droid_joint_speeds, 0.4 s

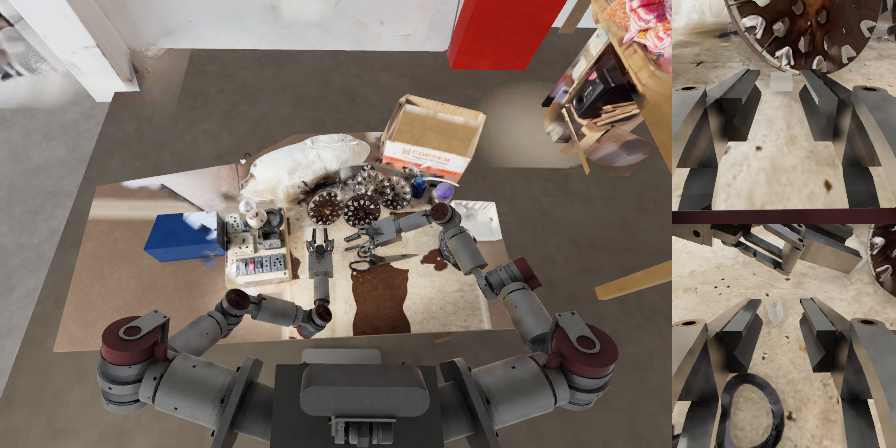R joints 151 -80 -116 -27 84 76 -85, 446 -14 41, -6 78 -62, 100 7 -2, 28. L joints 43 104 21 -50 7 85 -126, 502 92 21, 92 5 -38, 6 -100 0, 28. Camera -2 38 1191, 42 0 -91, 0 -100 1

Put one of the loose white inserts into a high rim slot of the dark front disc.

[0.01, -0.02, 0.03, 0.03, -0.03, 0.00, -0.02, 0.68, 0.00, 0.00, 0.00, 0.01, -0.01, -0.01, 0.00, 0.67]
